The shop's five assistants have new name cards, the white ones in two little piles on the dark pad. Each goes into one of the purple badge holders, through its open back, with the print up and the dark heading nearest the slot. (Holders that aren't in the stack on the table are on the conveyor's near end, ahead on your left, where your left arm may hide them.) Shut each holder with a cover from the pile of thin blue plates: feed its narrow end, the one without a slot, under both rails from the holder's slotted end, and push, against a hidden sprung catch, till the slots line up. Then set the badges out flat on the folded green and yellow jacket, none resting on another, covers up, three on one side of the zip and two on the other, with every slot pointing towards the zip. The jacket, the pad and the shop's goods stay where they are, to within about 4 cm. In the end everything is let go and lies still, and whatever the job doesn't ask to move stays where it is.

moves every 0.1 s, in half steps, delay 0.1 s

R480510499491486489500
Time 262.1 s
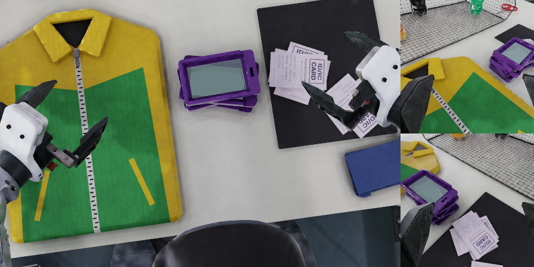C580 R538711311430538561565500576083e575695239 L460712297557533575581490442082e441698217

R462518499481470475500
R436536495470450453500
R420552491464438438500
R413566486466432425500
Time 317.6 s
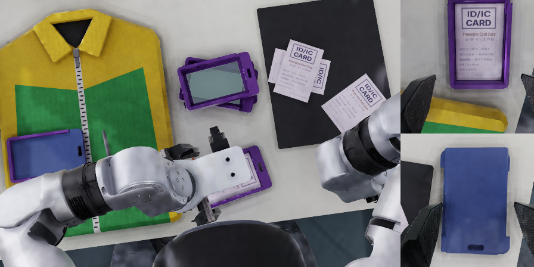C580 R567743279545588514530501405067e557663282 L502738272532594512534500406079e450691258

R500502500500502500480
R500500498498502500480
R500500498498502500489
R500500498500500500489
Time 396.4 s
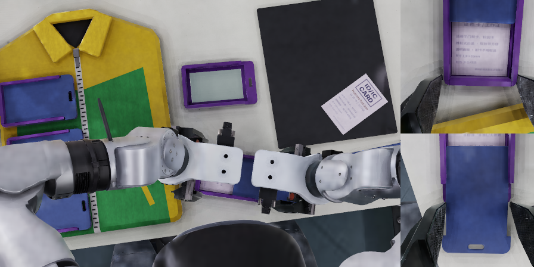C580 R525744273455589506515501599061e574666270 L500744277534594496489500401066e449676266

R494498501502498502505 L496504497
R496498501 L496504497
R496498499 L496504497
R494498499 L496504497
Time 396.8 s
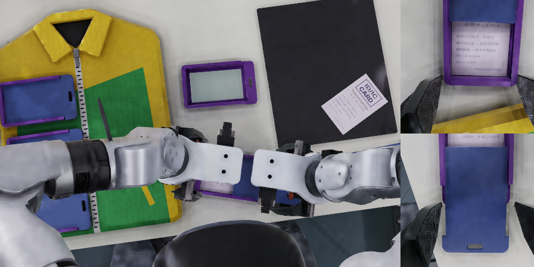C580 R525744273455589506515501599069e574666270 L500744277534594496489500401066e449676266

R496498499 L496504497
L496504497
L496504497
L496504497
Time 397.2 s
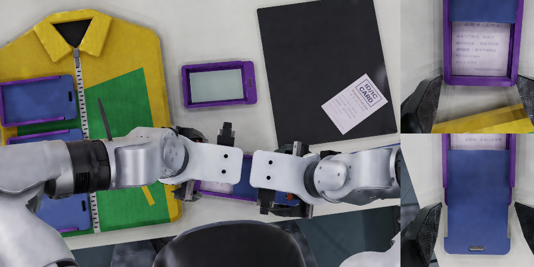C580 R524744272454589506514501599069e574666270 L500744277534594496489500401066e449676266

L496504497
L496504497
L496504497
L496504497
R504494501499500490500 L496504497
R508488499499500482500 L496504497
R536492491496502483500 L496504497
R561500482495502491500 L496504497
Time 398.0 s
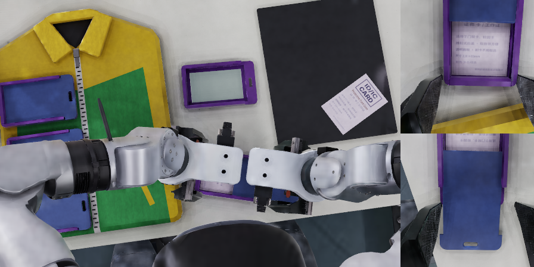C580 R525742274460591507514498599069e574664270 L500744277534594496489500401066e449676266

R577504483 L496504497
R573504480 L496504497
R551506485498498502468 L496504497
R528510490498498500468 L496504497
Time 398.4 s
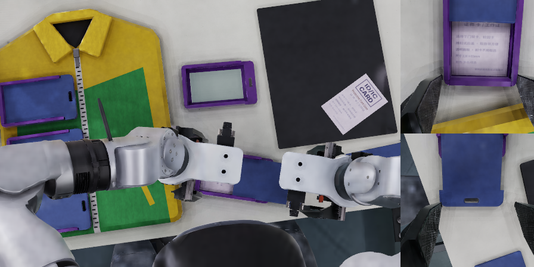C580 R537742272462592507515499599062e579660264 L500744277534594496489500401066e449676266

R509514491498500500481 L496504497
R509518493 L496504497
R503514494 L496504497
R503510496 L496504497
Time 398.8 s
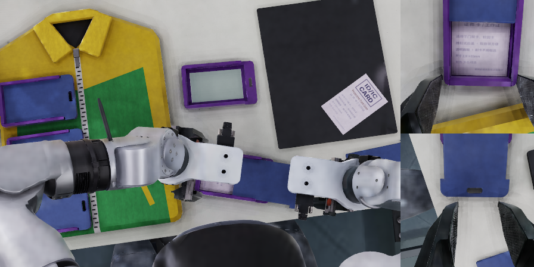C580 R539744271461592506514499599036e579661263 L500744277534594496489500401066e449676266

R492508497 L496504497
R482506499 L496504497
R472504500 L496504497
R464502501 L496504497
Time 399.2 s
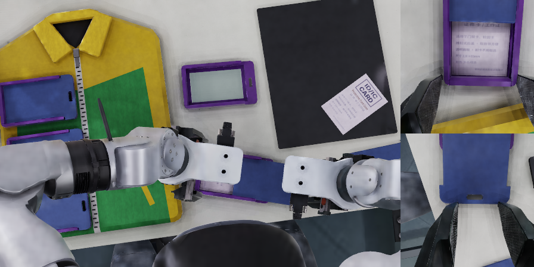C580 R537744271463593506514499599036e578662265 L500744277534594496489500401066e449676266

R453502506 L496504497
R441502506501498506500 L499504496
R500500500500500500500 L499506494
R500500500500500500500 L501506494
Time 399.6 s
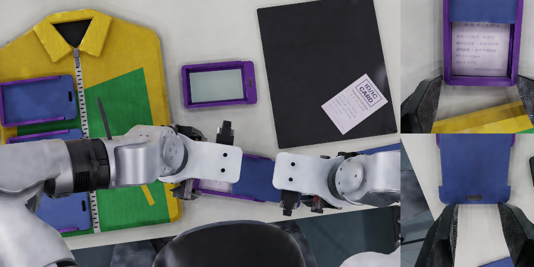C580 R537745272469595505516500599036e576662267 L500743277534594496488500401066e449675266

R496498499 L501506494
R503500496 L501504496
R503500496 L501504496
R503502496 L501504494
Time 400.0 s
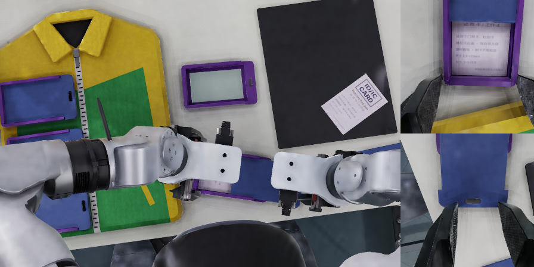C580 R535744272468594506515499599036e576662267 L500744277534594497489500401066e449676266

R503502496 L501504494
R503502496 L501504494
R505496497 L501504494
R507490495 L501504494
R513492494497500504500 L501504494
R516500490497500506500 L501504494
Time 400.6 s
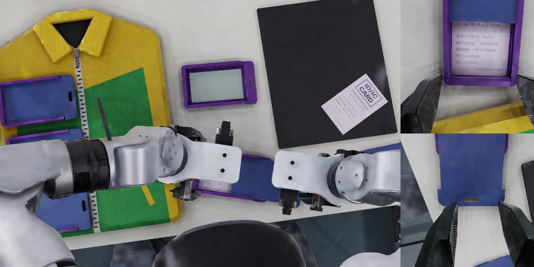C580 R536743272467594506516499599036e577661267 L500744277534594497489500401066e449676266

R511502493 L501504494
R513504496501500504500 L501504494
R515506494501500506500 L501504494
R513506494 L501504494
